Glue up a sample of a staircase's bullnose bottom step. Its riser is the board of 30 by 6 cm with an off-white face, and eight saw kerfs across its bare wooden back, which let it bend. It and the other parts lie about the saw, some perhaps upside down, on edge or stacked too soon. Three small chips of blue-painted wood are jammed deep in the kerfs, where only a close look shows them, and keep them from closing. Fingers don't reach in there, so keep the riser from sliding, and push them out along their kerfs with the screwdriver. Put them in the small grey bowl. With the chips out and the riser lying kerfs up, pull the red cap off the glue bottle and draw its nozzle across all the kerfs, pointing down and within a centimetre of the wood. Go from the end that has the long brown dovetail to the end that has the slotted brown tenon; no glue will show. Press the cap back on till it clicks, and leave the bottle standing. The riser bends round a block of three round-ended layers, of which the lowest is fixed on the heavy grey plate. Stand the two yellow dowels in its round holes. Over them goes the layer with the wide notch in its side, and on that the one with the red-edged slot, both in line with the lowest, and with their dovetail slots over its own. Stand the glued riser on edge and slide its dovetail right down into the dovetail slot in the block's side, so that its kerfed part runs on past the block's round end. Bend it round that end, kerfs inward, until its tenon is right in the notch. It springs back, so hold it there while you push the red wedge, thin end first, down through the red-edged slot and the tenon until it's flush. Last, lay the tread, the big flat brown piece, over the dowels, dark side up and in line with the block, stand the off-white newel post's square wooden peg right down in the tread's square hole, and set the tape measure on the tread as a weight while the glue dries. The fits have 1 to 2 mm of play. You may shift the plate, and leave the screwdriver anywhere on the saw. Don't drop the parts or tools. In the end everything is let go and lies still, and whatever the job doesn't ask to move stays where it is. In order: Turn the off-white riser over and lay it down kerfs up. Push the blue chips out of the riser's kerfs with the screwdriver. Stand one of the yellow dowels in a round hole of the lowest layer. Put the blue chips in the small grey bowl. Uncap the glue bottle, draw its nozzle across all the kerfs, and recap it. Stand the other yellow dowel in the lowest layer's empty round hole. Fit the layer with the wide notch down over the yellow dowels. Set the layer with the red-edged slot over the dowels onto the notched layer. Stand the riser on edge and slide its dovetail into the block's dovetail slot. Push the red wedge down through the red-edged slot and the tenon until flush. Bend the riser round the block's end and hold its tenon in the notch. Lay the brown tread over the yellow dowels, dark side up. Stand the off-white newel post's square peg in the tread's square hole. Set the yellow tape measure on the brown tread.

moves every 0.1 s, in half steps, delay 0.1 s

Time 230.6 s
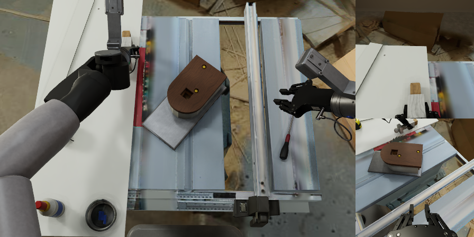C571 R561692329445575537557500582022e628623233 L462725384499577564600500502034e429642277

L508418500502510506490
L514420495503520512490
L516434489503528518490
L515442487503532520490
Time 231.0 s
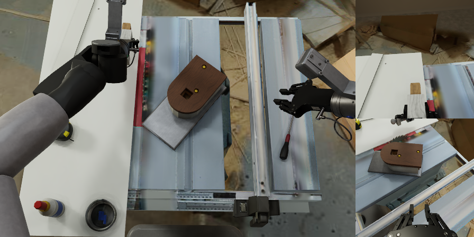C571 R561692329445575537557500582022e628623233 L464712383500577564599507492034e425634276

L517450485501534520490
L517450487503532520490
L515452487503532520490
L517454485503532520490
